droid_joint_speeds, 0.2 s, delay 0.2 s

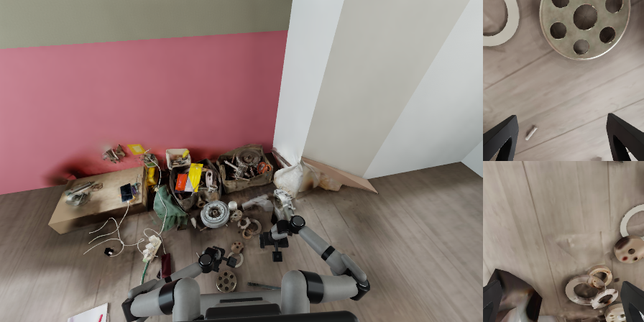R joints -23 63 -26 -126 -28 -52 -91, 354 -175 280, -1 1 -100, 3 100 1, 89. L joints -17 56 -55 -133 -53 40 -82, 331 116 160, -1 1 -100, -94 35 1, 64. Camera -98 11 1354, 71 -5 -71, -7 -100 0

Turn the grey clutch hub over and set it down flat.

[0.00, 0.00, 0.00, 0.00, 0.00, 0.00, 0.00, 0.01, 0.10, -0.32, -0.17, 0.30, -0.12, 0.38, 0.17, 0.35]
